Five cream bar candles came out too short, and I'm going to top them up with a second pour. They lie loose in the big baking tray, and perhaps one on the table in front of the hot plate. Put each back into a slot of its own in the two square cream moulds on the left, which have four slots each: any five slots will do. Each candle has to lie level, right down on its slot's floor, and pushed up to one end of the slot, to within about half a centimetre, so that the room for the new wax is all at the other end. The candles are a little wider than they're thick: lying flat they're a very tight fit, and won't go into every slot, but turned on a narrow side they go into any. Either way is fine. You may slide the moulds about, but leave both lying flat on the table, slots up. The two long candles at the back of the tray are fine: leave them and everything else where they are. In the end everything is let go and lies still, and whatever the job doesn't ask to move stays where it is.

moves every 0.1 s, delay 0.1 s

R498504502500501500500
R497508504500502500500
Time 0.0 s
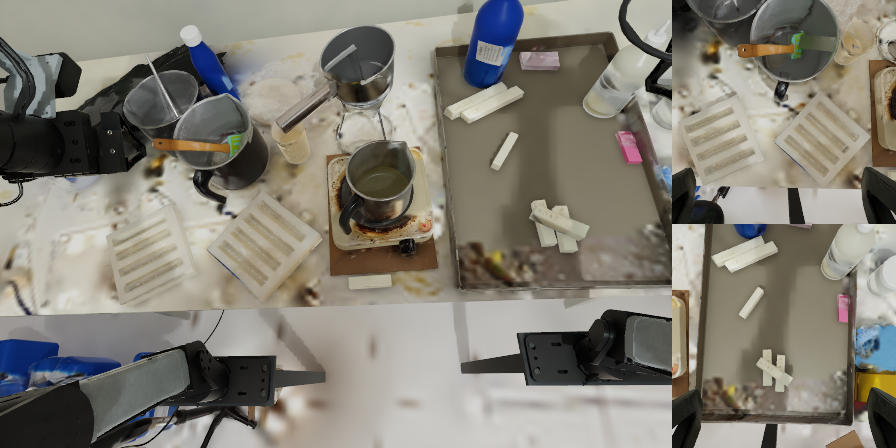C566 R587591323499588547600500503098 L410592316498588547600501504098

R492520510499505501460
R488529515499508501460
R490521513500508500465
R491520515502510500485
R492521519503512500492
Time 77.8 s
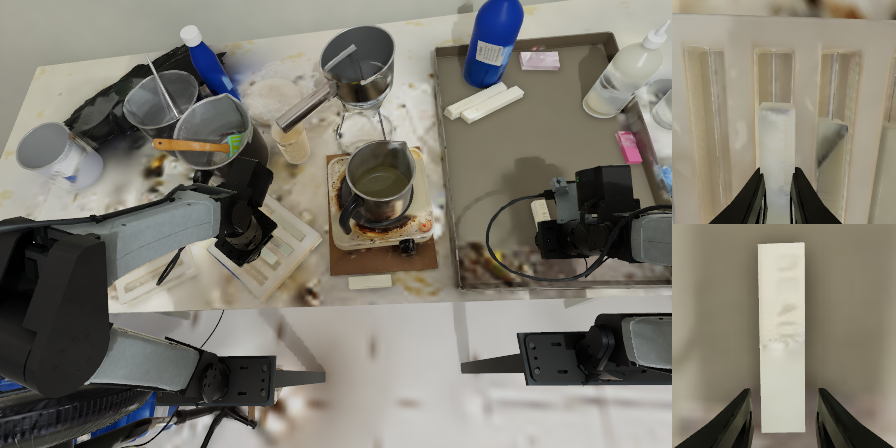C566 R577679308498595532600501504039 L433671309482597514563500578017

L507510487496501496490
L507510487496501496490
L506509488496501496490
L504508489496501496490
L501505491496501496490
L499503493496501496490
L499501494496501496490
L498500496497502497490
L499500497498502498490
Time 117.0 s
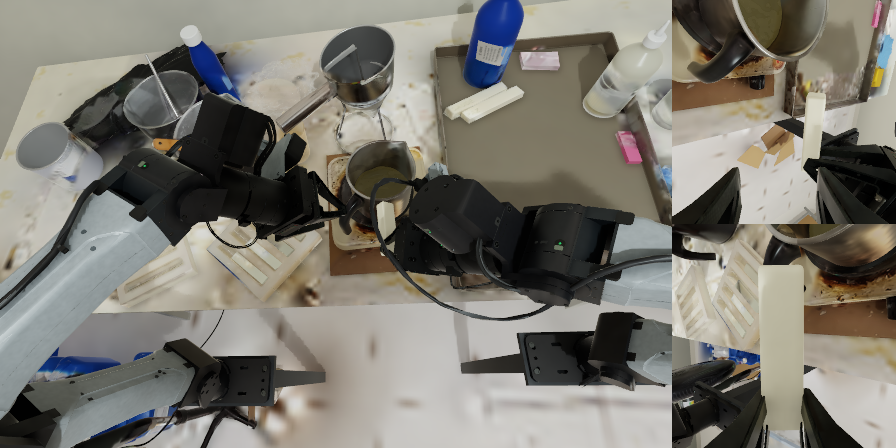C566 R500630291440574531578563500021 L482621302563577512577436506046

R483475509503509511490 L521483507507506490500
R483475510503509511490 L522483507507507491500
R484475510503507510490 L520484507506506491500
R486476509504506509490 L517486507505505492500
R489477508504504508490 L514485507505504492500
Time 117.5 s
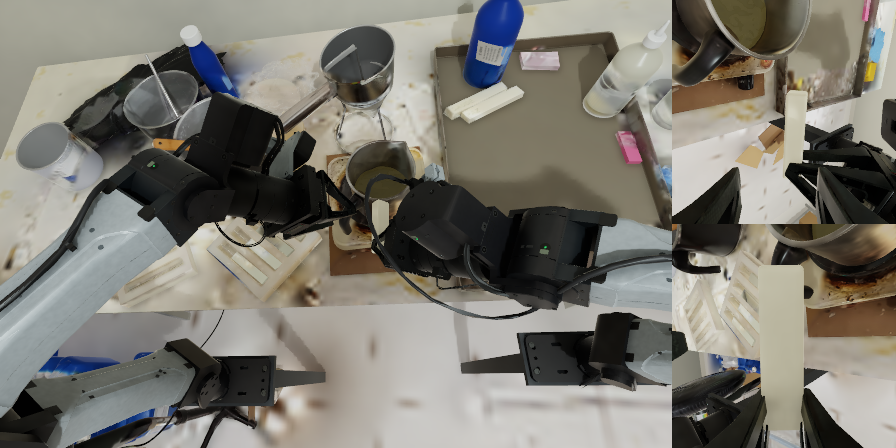C566 R497630292441573534576564493021 L485621302565575511575434503046

R490477508505503508490 L513485507505504493500
R490478507505502508490 L513485506505504493500
R490478507505502508490 L513485506505504493500
R491480506504502507490 L511486506505503494500
R494485504503501505490 L508490504504502496500
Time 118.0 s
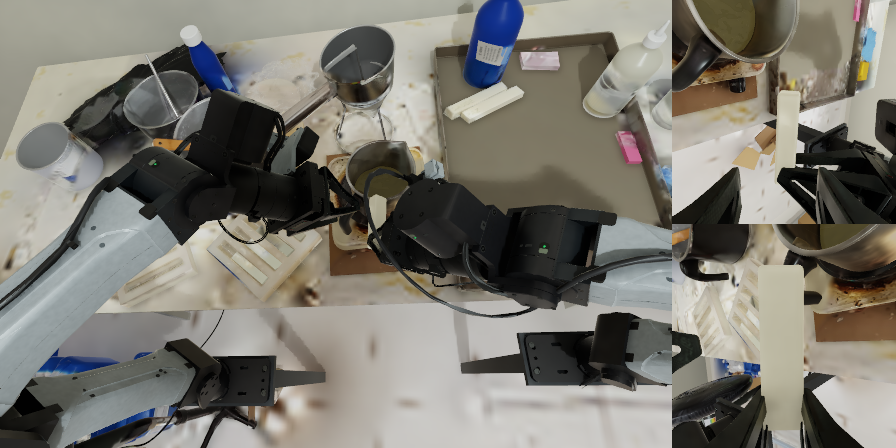C566 R495626293439570537573568494021 L487618303568572512572431500046

R497491502502501503490 L504495503502502498500
R500496500 L501499501
R501498499
R501498499
hold
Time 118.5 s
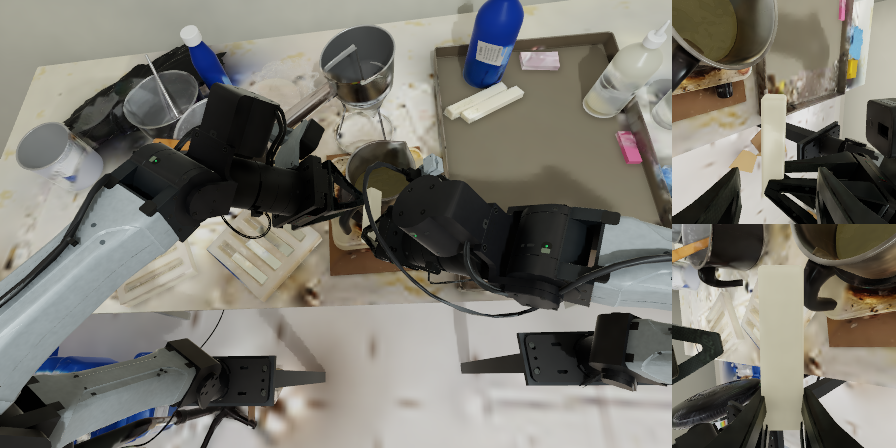C566 R494624294437568539571570494021 L489617304570570512571429496046

hold
hold
hold
hold
hold
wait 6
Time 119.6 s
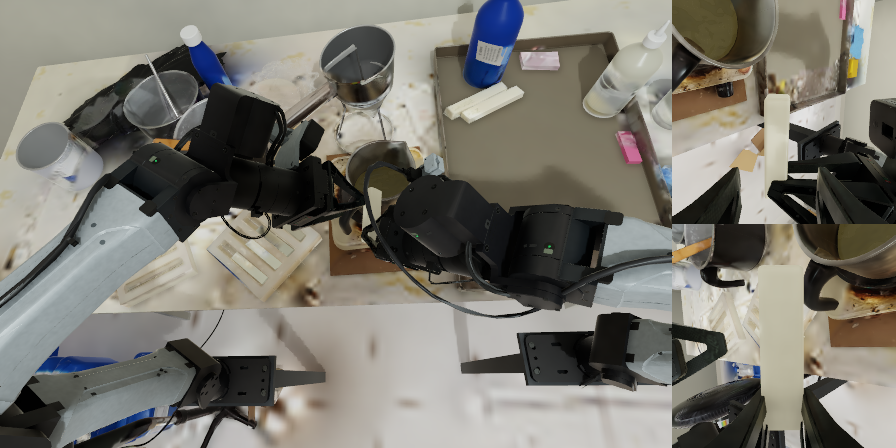C566 R494624294437567539571570494021 L489617303570570512571430497046

L502503500501500500500
L504507501
L507513502502501500500
L509517503
L509520503
L507518504
L507515504
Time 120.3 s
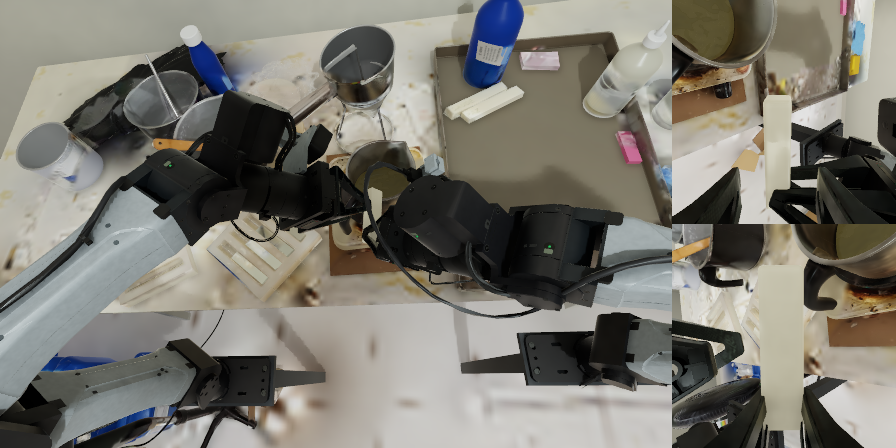C566 R494624294437568539572570494021 L491620303570570511571430494046

L507513503
L508513503
L507513503
L506510503
L505508502
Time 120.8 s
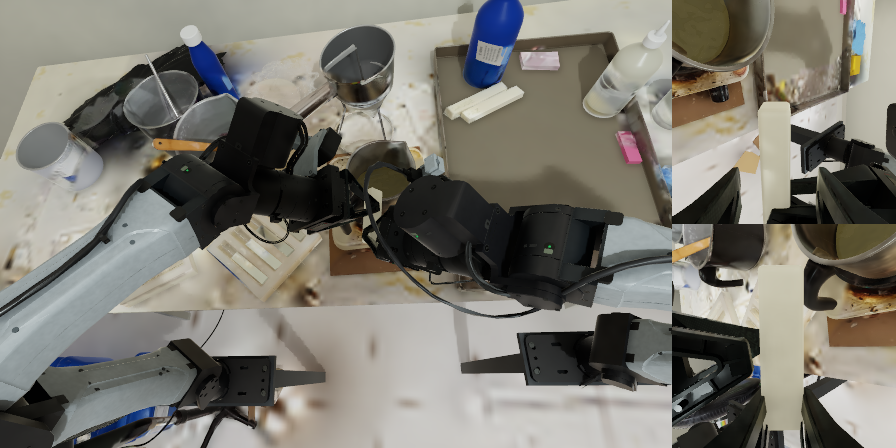C566 R494624294437568539572570494021 L494622303571570511571429493046

L503507502
L502507503
L501507503
L501507503
L500506502
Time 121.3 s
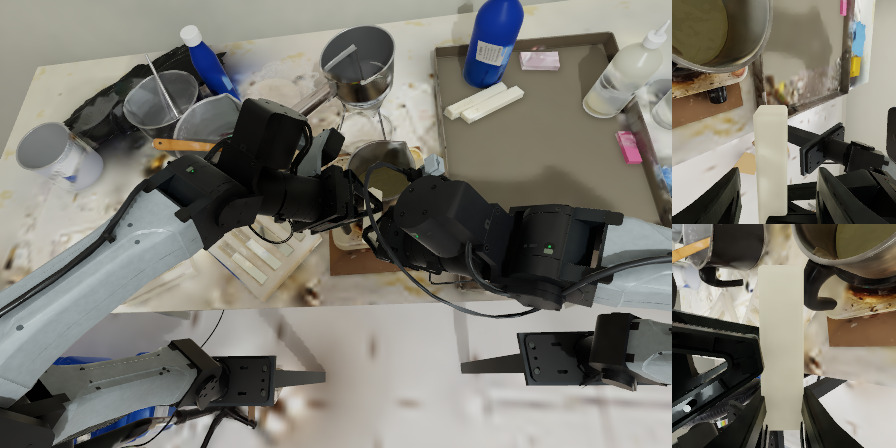C566 R494624294437568539572570494021 L495623304571570512571429494046

L500505501
L500503500
hold
hold
hold
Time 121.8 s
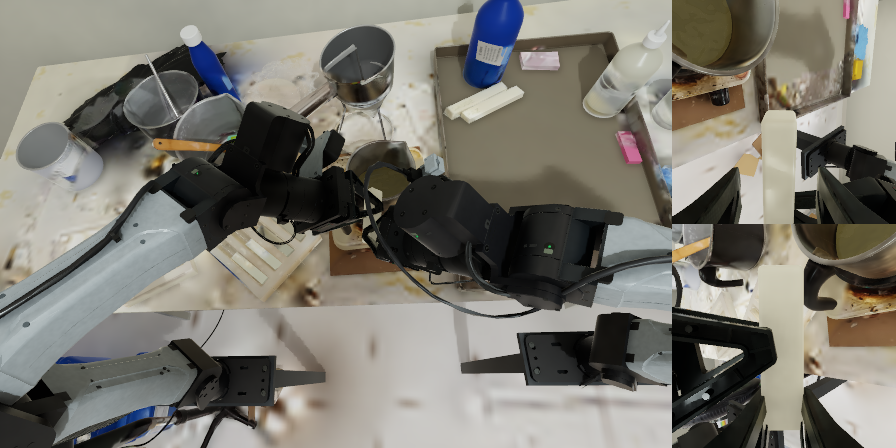C566 R494624294437568539572570494021 L495624304570570513571430495046

hold
L500500499501501500462
L500500499501501500462
L500500500501501500480
L499500500501500500491
